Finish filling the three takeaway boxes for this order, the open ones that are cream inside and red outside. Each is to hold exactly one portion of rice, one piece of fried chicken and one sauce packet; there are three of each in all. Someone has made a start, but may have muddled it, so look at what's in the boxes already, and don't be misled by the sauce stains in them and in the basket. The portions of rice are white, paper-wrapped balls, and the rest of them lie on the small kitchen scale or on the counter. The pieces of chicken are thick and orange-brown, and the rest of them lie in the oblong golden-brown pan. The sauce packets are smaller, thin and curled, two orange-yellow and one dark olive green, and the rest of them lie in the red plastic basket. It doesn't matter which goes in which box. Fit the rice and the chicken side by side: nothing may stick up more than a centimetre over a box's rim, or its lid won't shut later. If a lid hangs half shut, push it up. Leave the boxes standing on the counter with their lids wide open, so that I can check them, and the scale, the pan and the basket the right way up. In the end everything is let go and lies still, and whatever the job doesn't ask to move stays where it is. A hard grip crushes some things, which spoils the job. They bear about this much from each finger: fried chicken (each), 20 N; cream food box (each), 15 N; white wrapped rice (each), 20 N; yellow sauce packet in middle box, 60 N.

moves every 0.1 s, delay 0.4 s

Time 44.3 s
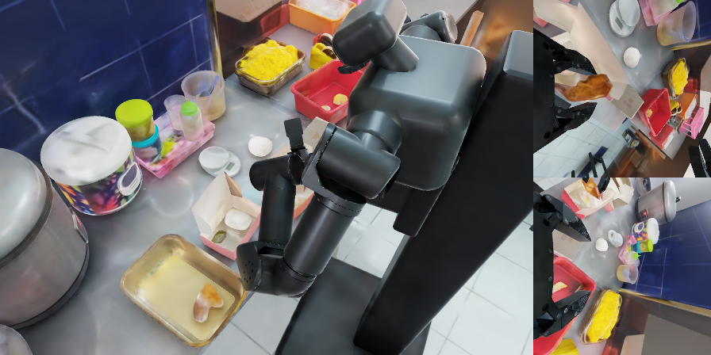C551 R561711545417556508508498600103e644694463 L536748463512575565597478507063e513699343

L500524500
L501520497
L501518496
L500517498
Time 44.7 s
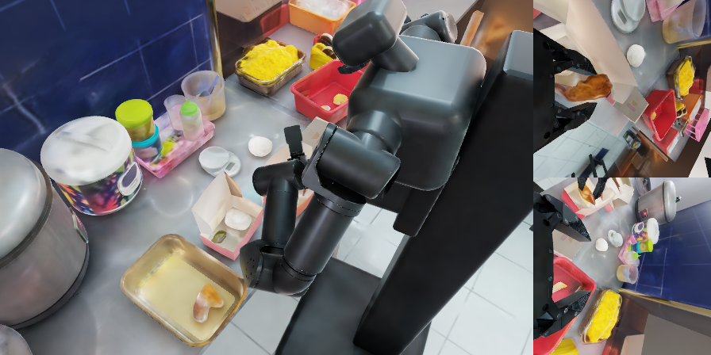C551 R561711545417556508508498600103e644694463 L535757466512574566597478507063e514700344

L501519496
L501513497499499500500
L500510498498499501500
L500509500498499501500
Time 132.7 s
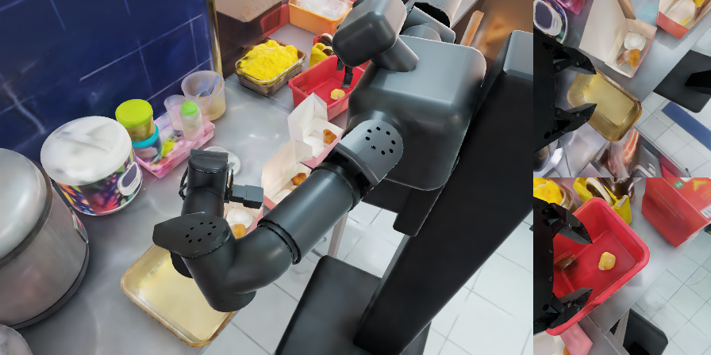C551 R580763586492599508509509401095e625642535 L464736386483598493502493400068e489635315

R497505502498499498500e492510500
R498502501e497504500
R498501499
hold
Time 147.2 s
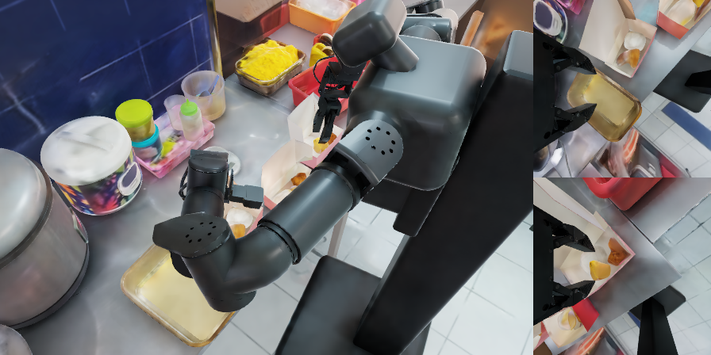C551 R553767511481596480521485403066e629662528 L464736386483598493502493400068e489635315

R505487499
R506488498
R507488497
R508488497
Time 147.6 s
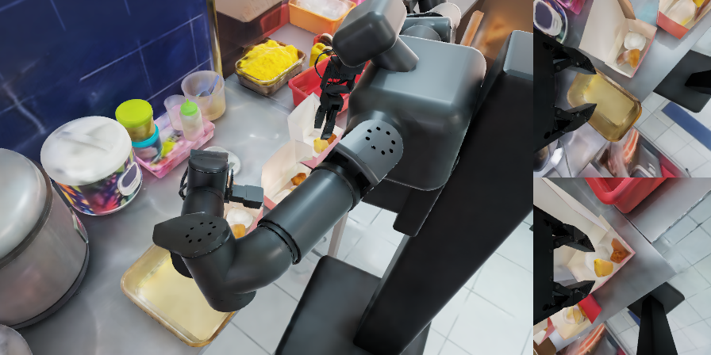C551 R554761510481596480521485403066e630657530 L464736386483598493502493400068e489635315

R509489497
R510489496
R510489495
R506492496
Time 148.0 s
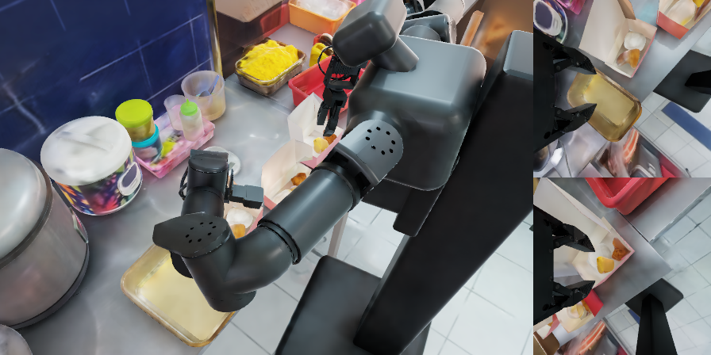C551 R556756509480596481521485403066e631651531 L464736386483598493502493400068e489635315

R502497498
hold
hold
hold
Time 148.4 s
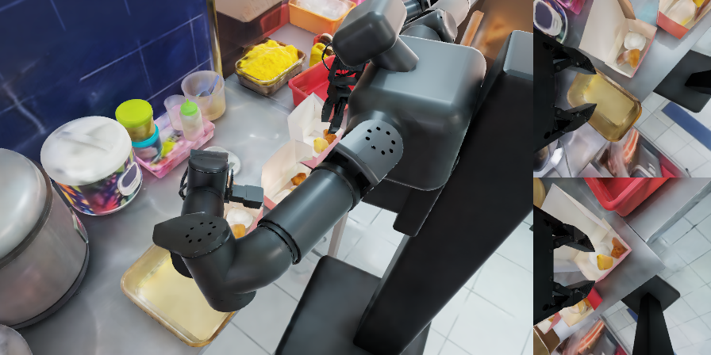C551 R559752508481596481521485403066e634649530 L464736386483598493502493400068e489635315

hold
hold
hold
hold
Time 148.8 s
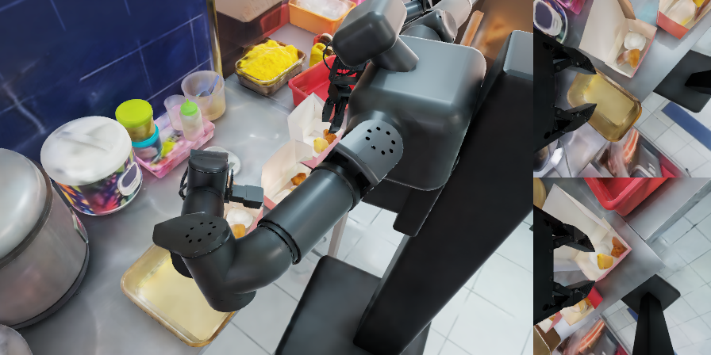C551 R559752507481596481521485403066e635649529 L464736386483598493502493400068e489635315

hold
hold
hold
hold
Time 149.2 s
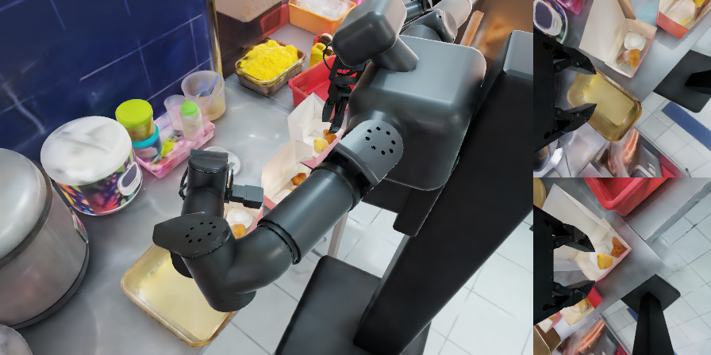C551 R559752507481596481521485403066e635649529 L464736386483598493502493400068e489635315

hold
hold
hold
hold
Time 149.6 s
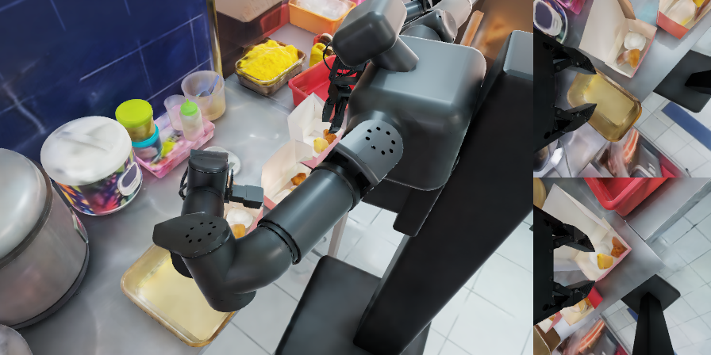C551 R559752507481596481521485403066e635649529 L464736386483598493502493400068e489635315

done
